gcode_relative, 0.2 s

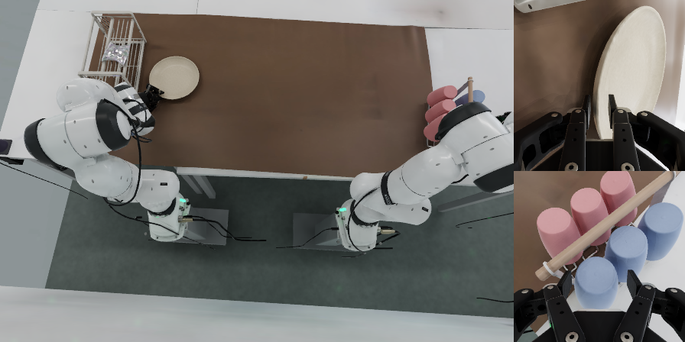R 316 -813 169, 40 44 -81, 66 -75 -8, 71. L 462 473 25, 68 -35 -65, 58 -29 76, 23. Camera -222 12 1168, 30 1 -95, 5 -100 0

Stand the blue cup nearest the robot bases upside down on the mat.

T1 G91 G1 X3.2 Y4.1 Z-6.4 A0.0 B0.0 C0.0 S71.6
T2 G91 G1 X-15.5 Y8.3 Z12.7 A0.0 B0.0 C0.0 S23.7
